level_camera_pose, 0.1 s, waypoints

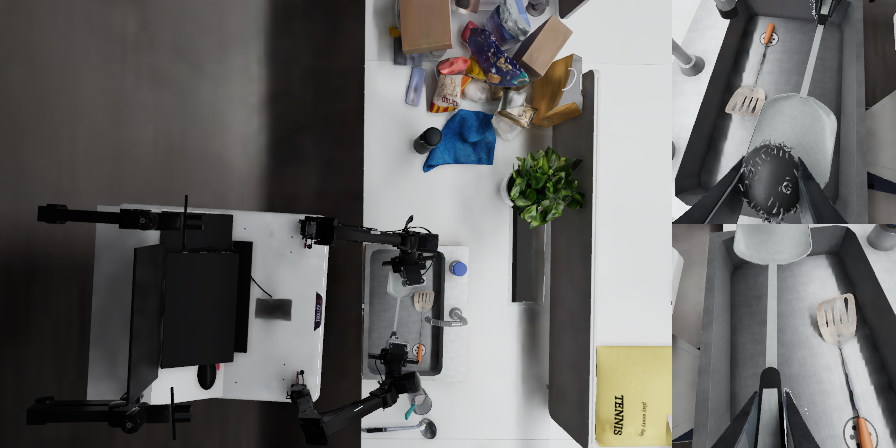R 224 1853 -424, 9 70 70, 99 2 -14, 20. L 266 1806 -195, 8 73 -68, -99 0 -12, 38. Camera 2000, 1 100 -1, 100 -1 0
R556963144509570570599502486020 L567952201508573432401500488038

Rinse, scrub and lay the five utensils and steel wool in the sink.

R557964144509571570599501486000 L565952200506572431401497489000
